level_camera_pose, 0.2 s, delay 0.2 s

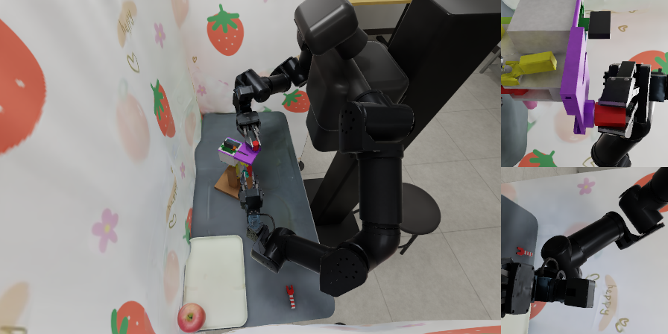R 16 653 543, 28 23 -93, -96 -1 -29, 22. L -7 755 469, -10 4 99, 100 0 10, 25. Camera 956, 0 83 56, 100 0 0
R504663386528523407404499471022 L498689367490504599600500510025

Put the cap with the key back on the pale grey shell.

R503664387528524407404499471000
